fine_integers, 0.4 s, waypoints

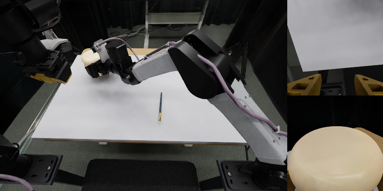R 426 203 86, 58 78 -25, 80 -60 -1, 91. L 212 243 187, 9 0 -100, -12 -99 -1, 37. Camera -58 -26 463, 61 3 -79, 3 -100 -1
42575,20257,8550,-19028,-9417,-14639,9073,21169,24329,18651,-31289,1924,-1423,3745

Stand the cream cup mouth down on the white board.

42568,21011,7627,-18756,-9355,-14978,4988,21158,24444,18748,-31286,1748,-1379,3800
